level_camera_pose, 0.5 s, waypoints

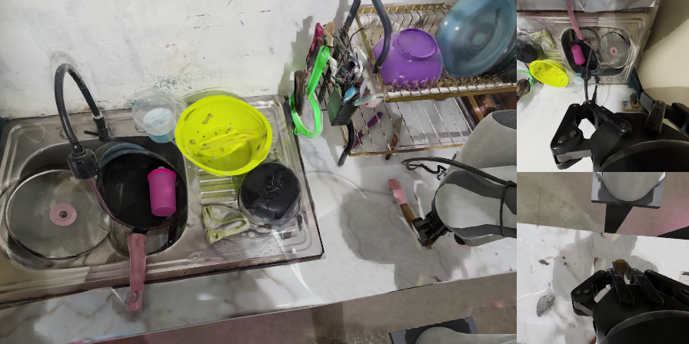R 432 701 197, 6 96 -26, -97 -1 -25, 21. L -408 394 158, -6 87 49, -99 3 -16, 87. Camera 794, 6 89 45, 100 -7 0
R608675299506596474403499475021 L398598289494587549401503484087

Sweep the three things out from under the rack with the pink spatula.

R604692303502598480405496470000
